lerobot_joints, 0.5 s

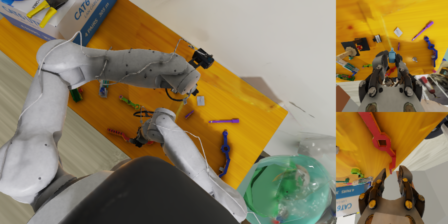R joints -37 -99 6 -67 143 35 -68, 204 207 68, -31 31 -90, -91 -37 19, 33. L joints 13 -51 -13 -99 12 51 -71, 469 147 221, 29 -5 -96, -9 -100 2, 16. Camera 182 20 1039, 19 16 -97, 63 -78 0
{"right_j1.pos": -36.8, "right_j2.pos": -99.3, "right_j3.pos": 5.6, "right_j4.pos": -66.9, "right_j5.pos": 143.1, "right_j6.pos": 34.8, "right_j7.pos": -68.3, "right_grip.pos": 28, "left_j1.pos": 12.7, "left_j2.pos": -50.7, "left_j3.pos": -12.7, "left_j4.pos": -98.9, "left_j5.pos": 12.1, "left_j6.pos": 51.0, "left_j7.pos": -70.7, "left_grip.pos": 14}

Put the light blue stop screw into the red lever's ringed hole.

{"right_j1.pos": -36.8, "right_j2.pos": -102.0, "right_j3.pos": 4.7, "right_j4.pos": -62.7, "right_j5.pos": 143.7, "right_j6.pos": 35.6, "right_j7.pos": -68.2, "right_grip.pos": 29, "left_j1.pos": 12.3, "left_j2.pos": -50.6, "left_j3.pos": -12.2, "left_j4.pos": -99.0, "left_j5.pos": 11.3, "left_j6.pos": 51.1, "left_j7.pos": -70.1, "left_grip.pos": 0}
